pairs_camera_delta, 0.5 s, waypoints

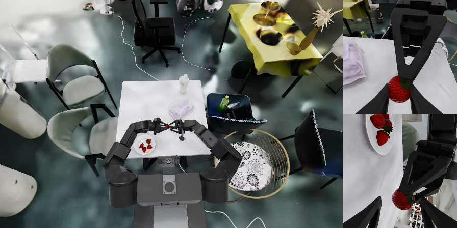R -6 95 1312, -94 10 33, -34 -52 -79, 53. L -35 90 1315, 92 3 38, 18 84 -51, 26. Camera 1307, 1 -52 -85

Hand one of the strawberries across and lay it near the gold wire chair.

R: position x=-19 y=-4 z=+5 rotation rx=+0.7 ry=+0.1 rz=+0.1 grip=-5 | L: position x=+0 y=+0 z=+0 grip=-4
